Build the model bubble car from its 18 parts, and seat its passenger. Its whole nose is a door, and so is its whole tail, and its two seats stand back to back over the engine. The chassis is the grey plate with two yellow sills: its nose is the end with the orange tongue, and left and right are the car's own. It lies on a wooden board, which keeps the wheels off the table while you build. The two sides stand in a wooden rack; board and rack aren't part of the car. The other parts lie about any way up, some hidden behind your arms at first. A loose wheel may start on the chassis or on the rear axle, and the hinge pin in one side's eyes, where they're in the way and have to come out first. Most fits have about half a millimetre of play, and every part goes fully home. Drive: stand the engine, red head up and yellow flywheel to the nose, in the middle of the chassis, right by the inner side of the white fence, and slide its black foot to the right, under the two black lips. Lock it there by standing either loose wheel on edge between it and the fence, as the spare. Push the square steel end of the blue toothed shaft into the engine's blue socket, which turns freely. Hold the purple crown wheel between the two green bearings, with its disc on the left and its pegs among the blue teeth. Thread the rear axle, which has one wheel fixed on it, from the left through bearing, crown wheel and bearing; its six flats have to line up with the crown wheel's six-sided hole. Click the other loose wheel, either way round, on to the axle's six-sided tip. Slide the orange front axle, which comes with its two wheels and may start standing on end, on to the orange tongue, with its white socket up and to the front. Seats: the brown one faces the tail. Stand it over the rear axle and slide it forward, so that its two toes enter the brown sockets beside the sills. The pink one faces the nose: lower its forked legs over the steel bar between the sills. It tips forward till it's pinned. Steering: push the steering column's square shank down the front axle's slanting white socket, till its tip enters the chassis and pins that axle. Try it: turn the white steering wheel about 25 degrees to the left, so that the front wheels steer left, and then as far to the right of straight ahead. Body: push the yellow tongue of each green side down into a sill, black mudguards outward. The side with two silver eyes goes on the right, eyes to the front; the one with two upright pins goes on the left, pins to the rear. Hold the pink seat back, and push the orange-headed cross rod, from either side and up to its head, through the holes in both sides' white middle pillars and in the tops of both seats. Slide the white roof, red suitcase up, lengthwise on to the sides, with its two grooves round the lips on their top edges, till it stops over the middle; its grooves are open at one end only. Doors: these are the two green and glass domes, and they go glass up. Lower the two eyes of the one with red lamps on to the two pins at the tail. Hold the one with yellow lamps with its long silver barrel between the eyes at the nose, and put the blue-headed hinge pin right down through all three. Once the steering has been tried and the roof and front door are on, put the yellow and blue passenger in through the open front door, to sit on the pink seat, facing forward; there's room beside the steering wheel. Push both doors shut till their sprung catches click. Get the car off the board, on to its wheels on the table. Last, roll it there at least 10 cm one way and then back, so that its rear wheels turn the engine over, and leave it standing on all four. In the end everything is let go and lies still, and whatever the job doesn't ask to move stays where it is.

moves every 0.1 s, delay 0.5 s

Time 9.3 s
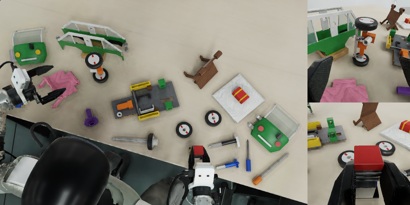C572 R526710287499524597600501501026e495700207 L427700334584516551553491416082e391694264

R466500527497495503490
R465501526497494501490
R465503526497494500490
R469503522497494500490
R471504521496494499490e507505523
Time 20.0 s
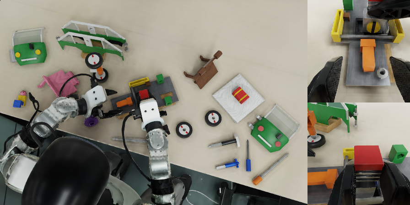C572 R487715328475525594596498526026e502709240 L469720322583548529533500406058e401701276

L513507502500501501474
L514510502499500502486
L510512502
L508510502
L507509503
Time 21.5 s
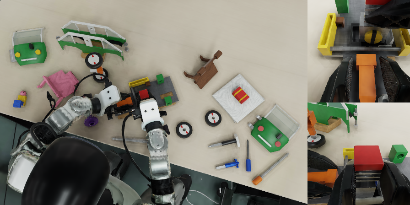C572 R487715328475525594596498526026e502709240 L478724323582549528532500405033e408703280

hold
hold
hold
hold
R500500500499497500490
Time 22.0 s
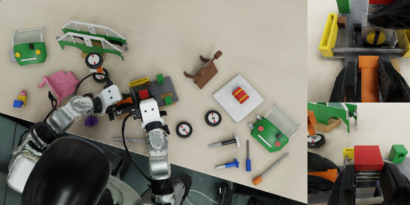C572 R487715328475525594596498526026e502709240 L478725324582549529533501406022e409703280

R499500500499494501490
R499500500499495501490
R498499500500497501490
R498499501
R498499502
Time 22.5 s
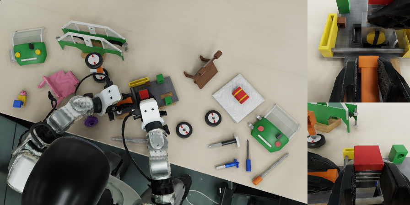C572 R487715328475525593596497527026e503709240 L478725324582549529533501405022e409703280

R499499503
R499499503
R499500503
R500500503
R499500503 L501500498
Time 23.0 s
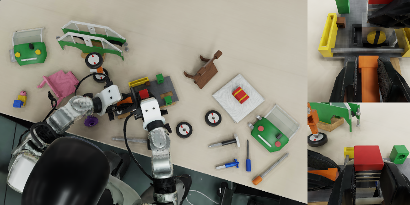C572 R487715328471526592595497530026e504709241 L478725324582549529533502406022e409703280

R498501502 L501500498
R498500502 L501500498
R498499503 L501500498
R499499503 L502500498
R499499503 L502500497
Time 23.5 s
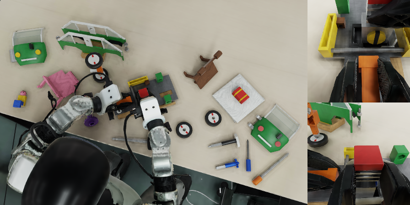C572 R487715329470526592595497532026e504709241 L478725325582549530534502406022e409703280

R500499504 L502500497
R500499504 L502500497
R499500504 L502500496
R499500504 L502500496
R499500504 L502500495
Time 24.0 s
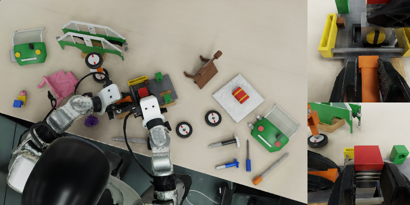C572 R486715329470526592595498532026e504709242 L478725325581549531534502406022e409703280

R499500503 L503500495
R499500502 L503500494
R500500502 L503500494
R500499502 L503500494
L503500494
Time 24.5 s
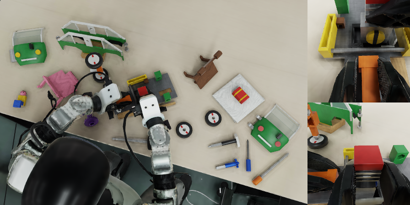C572 R486715330470526592595498532026e504709243 L477725326581550532535503406022e409703281

L503500494
L503500494
L503500494
L503500494
L503500494
L503500494
L503500494
L503500494
L503500494
R500500501 L503500494
R500500500 L503500494
R501500498 L503500494
R502500496 L503500494
R502500496 L503500494
R501500497 L503500495
L502500496
L502500497
L502500497
L502500497
L502500498
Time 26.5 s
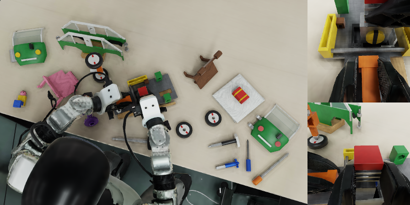C572 R486715330470525592595498531026e504709242 L478725325581550531534503406022e409703280

L501500498
L501500498
L501500498
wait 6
R499499499501498501490
R499499498503496501490
R498498499503496502490
R499498501502497501490
R499499503
R499500503
R498500504
R498501504
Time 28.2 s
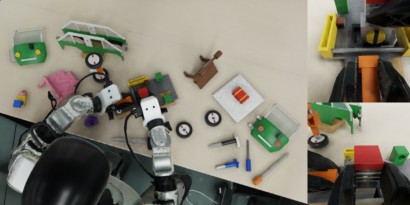C572 R487715329469524592594498533026e504708242 L478725325581549530534503406022e408703280

R497501504
R497500503 L501500498
R498499502
R498498502 L499500502
R499498503 L499500503
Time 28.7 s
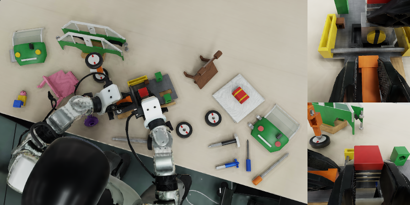C572 R486715329466523591594498535026e505708242 L478725325581549531534503406022e408703280

R500498503 L499500502
R500499504 L499500502
R499500504 L499500502
R498501504 L499500502
R498501504
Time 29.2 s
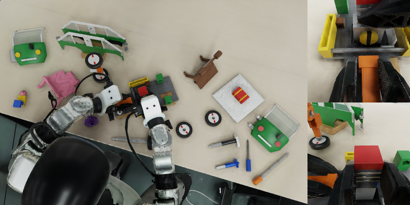C572 R486715330466523591594498535026e505708243 L478725324582549529532501405022e409703280

R498500504
R499499503
R499499503
R499499503
R499499503
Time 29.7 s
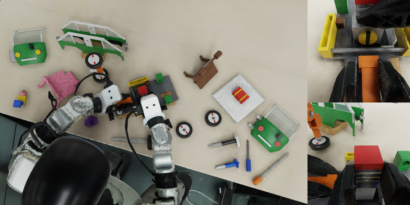C572 R486715331466523591594498535026e505708243 L478725324582549529533502406022e409703280

R500499502
R499499502
R499499502
R499499502
R500499502
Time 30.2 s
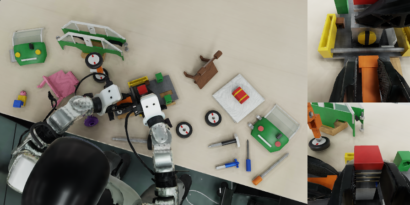C572 R486715331466523591594498535026e505708244 L478725324582549530533502406022e409703280

R500499502
R499499502
R499499502
R500499502
R500499502
R500499502
R500499502502500500490
R500500502
R500499502
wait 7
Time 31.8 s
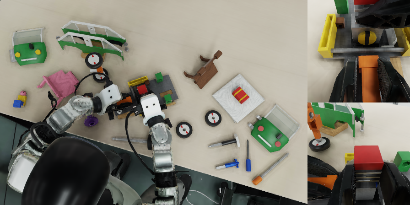C572 R485715331466522591593498536026e505708244 L478725325582549530533502406022e409703280

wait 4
R500500502501500500514
R500500502501500500507
hold
L498500506501496501490
L498500505501497501490
L498501505501497501490
L498500505
L498500504
L498500504
L498500504
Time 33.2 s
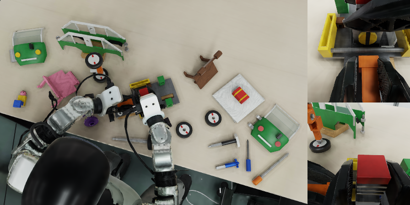C572 R485715332465521591593498536033e504708244 L479725323583549527530500405022e409703280

L498500503
L498500503
L498500503
L499500502
L499500502
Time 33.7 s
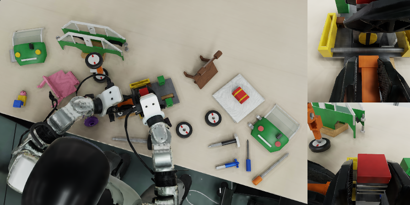C572 R485715332465521591593498536033e504708244 L479725323583549527531500405022e409703280

L499500502
L499500502
L499500502
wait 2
L499500501500500500514
L499500501500500500509
L500500499500500500506
L503498496
L503498496
L503498496
L503498496
L503498497
L503498497
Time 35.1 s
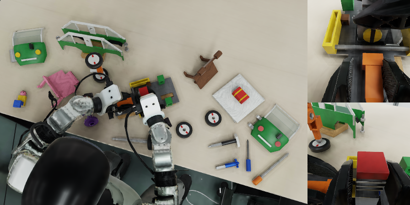C572 R485715332465521591593498536033e504708244 L478725325581550530534502406031e409703280

L502499498
L502499499
hold
hold
hold
